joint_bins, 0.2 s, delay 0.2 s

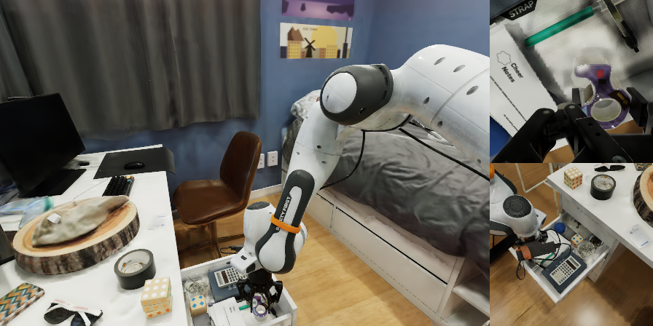R joints -1 62 16 -113 -30 163 -111, 448 195 -180, -16 8 -98, -51 -86 2, 50. Camera -15 442 526, 85 -38 -37, -42 -91 -3

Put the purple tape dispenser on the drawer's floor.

128 128 128 128 128 128 128 30
